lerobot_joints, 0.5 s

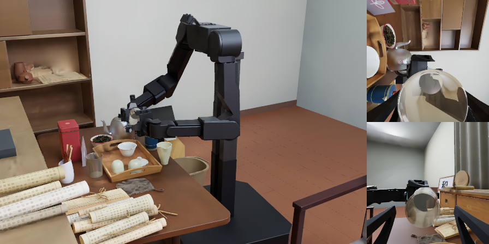R joints -15 26 36 -71 -5 53 -60, 459 -66 248, 15 87 47, 99 -17 0, 84. L joints 0 -7 -7 94 97 4 -66, 473 38 248, 27 -96 0, 1 0 100, 73. Torso joints 60. Base. Camera 846 1667 838, -33 -88 -34, -94 35 0
{"right_j1.pos": -15.3, "right_j2.pos": 25.8, "right_j3.pos": 36.4, "right_j4.pos": -71.4, "right_j5.pos": -5.0, "right_j6.pos": 53.3, "right_j7.pos": -59.6, "right_grip.pos": 84, "left_j1.pos": 0.2, "left_j2.pos": -7.2, "left_j3.pos": -7.4, "left_j4.pos": 94.1, "left_j5.pos": 97.2, "left_j6.pos": 3.7, "left_j7.pos": -66.4, "left_grip.pos": 73, "t1.pos": 60.0, "forward.pos": 0.0, "left.pos": 0.0, "turn_left.pos": 0.0}

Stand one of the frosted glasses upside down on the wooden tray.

{"right_j1.pos": -15.2, "right_j2.pos": 24.6, "right_j3.pos": 36.6, "right_j4.pos": -71.4, "right_j5.pos": -5.0, "right_j6.pos": 52.4, "right_j7.pos": -57.9, "right_grip.pos": 85, "left_j1.pos": 0.2, "left_j2.pos": -7.2, "left_j3.pos": -7.4, "left_j4.pos": 94.1, "left_j5.pos": 97.2, "left_j6.pos": 3.7, "left_j7.pos": -66.4, "left_grip.pos": 58, "t1.pos": 60.0, "forward.pos": 0.0, "left.pos": 0.0, "turn_left.pos": 0.0}
